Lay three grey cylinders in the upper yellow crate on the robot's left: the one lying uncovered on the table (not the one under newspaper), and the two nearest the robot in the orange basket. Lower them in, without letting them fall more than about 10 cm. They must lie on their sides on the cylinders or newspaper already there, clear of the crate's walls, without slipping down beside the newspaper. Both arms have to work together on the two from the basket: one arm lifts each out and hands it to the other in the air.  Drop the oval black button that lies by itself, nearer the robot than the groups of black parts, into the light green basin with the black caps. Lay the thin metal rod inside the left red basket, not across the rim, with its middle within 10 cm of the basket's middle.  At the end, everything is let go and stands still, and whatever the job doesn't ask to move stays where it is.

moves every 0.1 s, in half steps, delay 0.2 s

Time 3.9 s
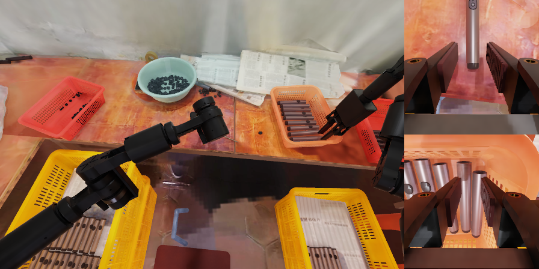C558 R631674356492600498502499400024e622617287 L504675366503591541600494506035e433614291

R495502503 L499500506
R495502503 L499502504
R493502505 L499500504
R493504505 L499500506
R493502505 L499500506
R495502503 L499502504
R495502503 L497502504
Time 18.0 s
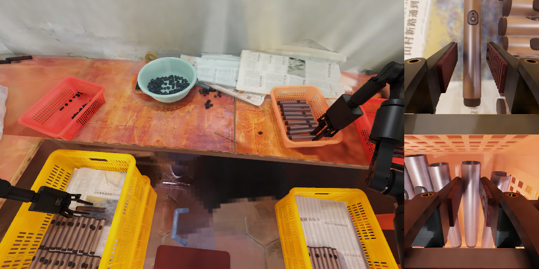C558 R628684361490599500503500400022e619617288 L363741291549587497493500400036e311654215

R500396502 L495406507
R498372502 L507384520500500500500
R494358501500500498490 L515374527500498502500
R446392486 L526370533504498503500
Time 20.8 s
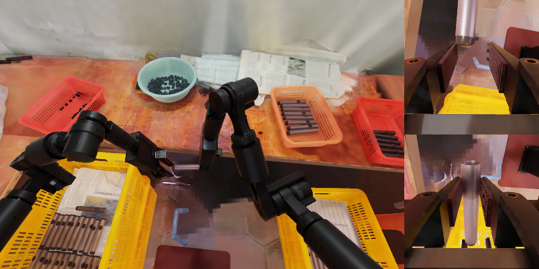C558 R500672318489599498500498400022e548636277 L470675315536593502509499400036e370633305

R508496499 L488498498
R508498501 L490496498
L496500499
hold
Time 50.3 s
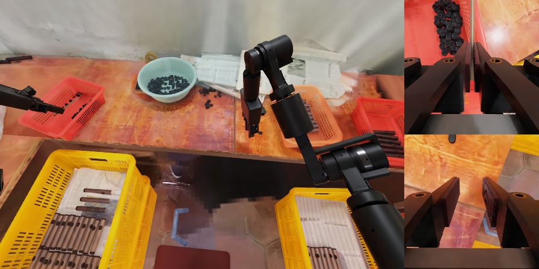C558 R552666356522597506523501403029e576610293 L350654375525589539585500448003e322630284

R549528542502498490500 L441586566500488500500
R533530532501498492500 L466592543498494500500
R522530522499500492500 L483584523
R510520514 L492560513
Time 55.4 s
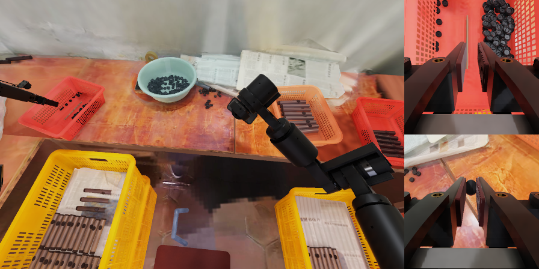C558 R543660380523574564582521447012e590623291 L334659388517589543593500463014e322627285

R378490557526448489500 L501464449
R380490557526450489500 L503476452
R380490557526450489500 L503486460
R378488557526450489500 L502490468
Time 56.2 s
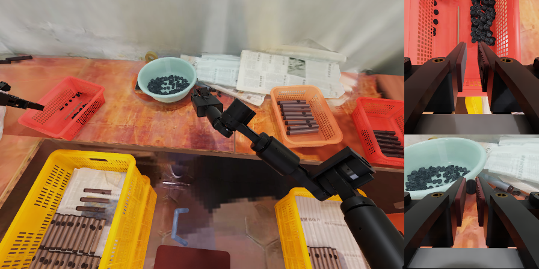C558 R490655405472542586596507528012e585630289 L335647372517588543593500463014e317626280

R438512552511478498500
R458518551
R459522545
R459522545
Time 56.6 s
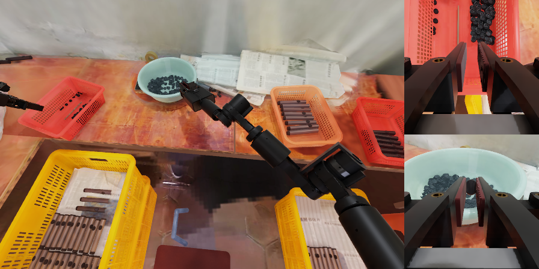C558 R475656417454534582587498549012e577627289 L335647372517588543593500463014e317626280

R471516533
R480514521495504507500
R488508508497502506500
R494504501494504511500
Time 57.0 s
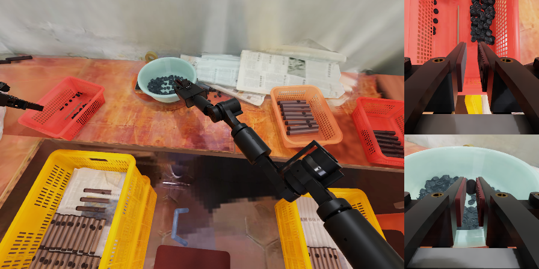C558 R468660426454534582586494551012e558620286 L335647372517588543593500463014e316626280

hold
hold
hold
hold
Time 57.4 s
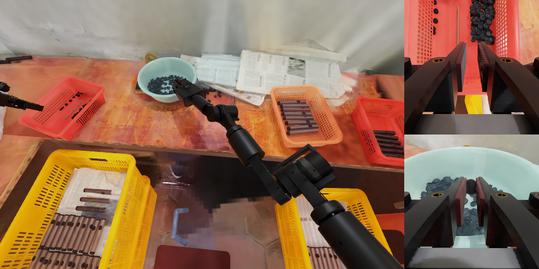C558 R467661426454534582587499550012e553619284 L334647372517588543593500463014e316626280

R500500500500500500521
R500500500500500500521
R500500500500500500516
hold
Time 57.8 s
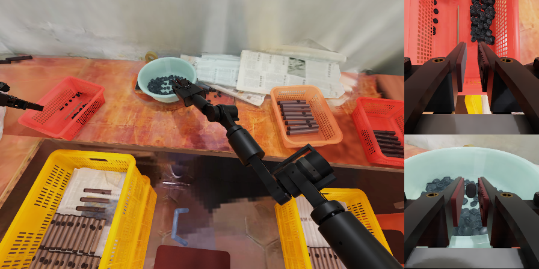C558 R467661426454534582587499550023e553619284 L334647372517588543593500463014e316626280

hold
hold
hold
hold
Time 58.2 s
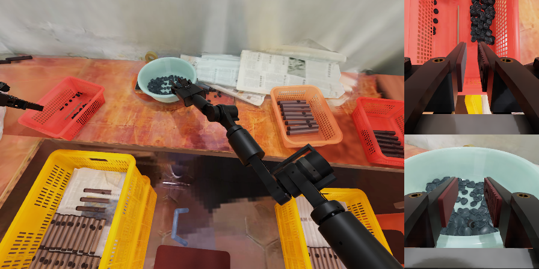C558 R467661426454534582587499550032e556619285 L334647372517588543593500463014e316626280

hold
R506494491
R510490481
R521478465506496491500
R522480471506496491500
R529476463506496489500
R539466440
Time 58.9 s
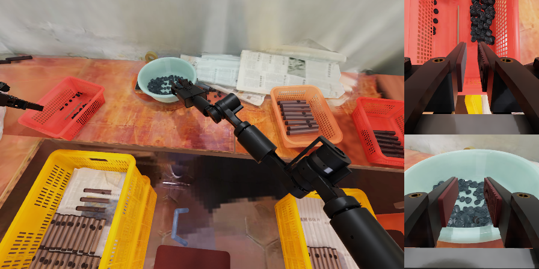C558 R468657421453534582587503549032e567619288 L334647372517588543593500463014e316626280

R546456425505498495500e612518508
R542460437e585516501
R536472450
R521480465
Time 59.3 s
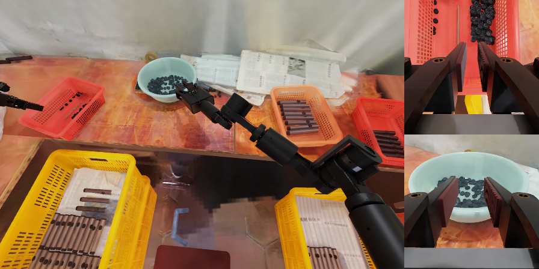C558 R475651408454534582587499550032e586620291 L334647372517588543593500463014e316626280

R514488480
R506494491
hold
hold
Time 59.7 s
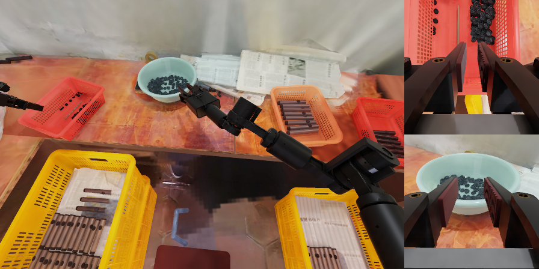C558 R480647402454534582587499550032e594621291 L334647372517588543593500463014e316626280

hold
hold
hold
hold
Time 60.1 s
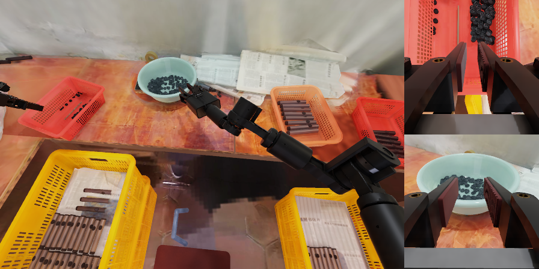C558 R480647402454534582587498550032e594621291 L334647372517588543593500463014e316626280

hold
hold
hold
hold
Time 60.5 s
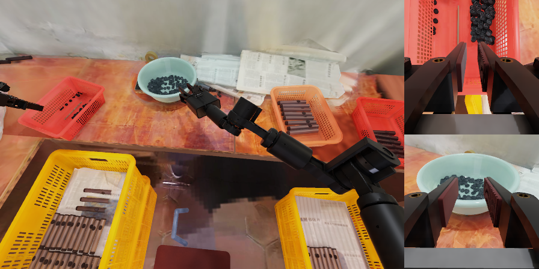C558 R480647402454534582587498550032e594621291 L334647372517588543593500463014e316626280

hold
hold
hold
hold
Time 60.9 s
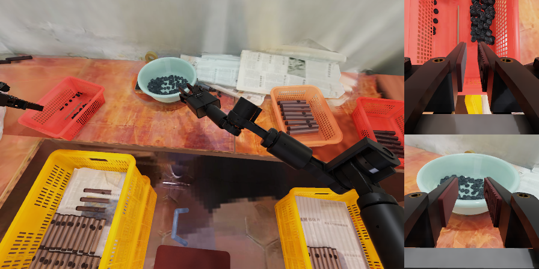C558 R480647402454534582587498550032e594621291 L334647372517588543593500463014e316626280

done
